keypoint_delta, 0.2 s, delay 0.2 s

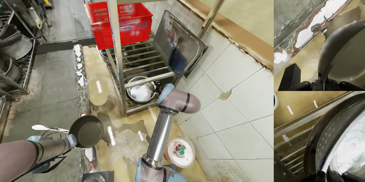R 253 1085 679, -29 87 40, -94 -33 5, 5. L -437 972 90, 39 92 4, 38 -20 90, 4. Camera 1432, 4 85 53, 100 -4 0

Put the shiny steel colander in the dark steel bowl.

R495527511500502493508506493 L500500500498501496502499504
